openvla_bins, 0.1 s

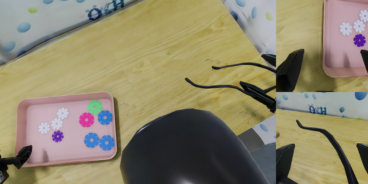R 258 -46 562, -72 -53 44, 67 -69 28, 82. L -305 143 626, 10 -33 94, 98 -15 -15, 82. Camera 713, 0 -28 -96

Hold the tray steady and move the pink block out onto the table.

124 126 131 126 122 128 255 128 129 128 128 128 128 255
